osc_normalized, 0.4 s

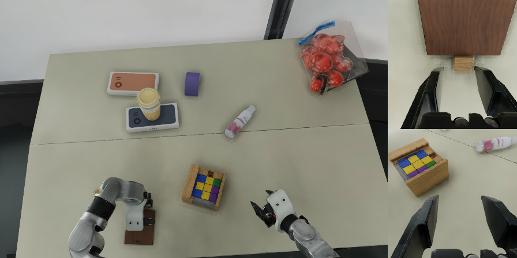R 280 -173 122, 68 53 -51, 60 -80 -1, 50. L 275 177 22, 3 -1 -100, 1 100 -1, 36. Camera 48 -8 1058, 43 3 -90, 3 -100 -2

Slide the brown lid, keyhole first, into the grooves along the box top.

[0.000, 0.000, 0.000, 0.000, 0.000, 0.000, -0.24, -0.002, -0.002, -0.009, -0.004, 0.001, 0.002, 0.78]
